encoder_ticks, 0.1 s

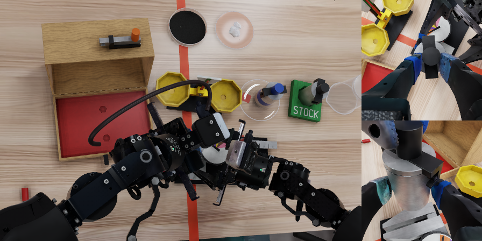R joints 17 27 -59 61 12 25 29, 258 30 97, 35 90 -24, 93 -36 1, 43. L joints -36 -48 65 105 -50 -13 42, 258 34 152, 23 -57 -79, -91 -40 2, 20. Camera 152 207 873, 20 -20 -96, -4 -98 20
2241,2354,1374,2741,2188,2327,2380,43,1641,1506,2789,3245,1481,1902,2523,20

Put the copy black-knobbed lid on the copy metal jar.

2243,2355,1377,2741,2190,2328,2381,0,1640,1506,2789,3245,1480,1901,2524,0
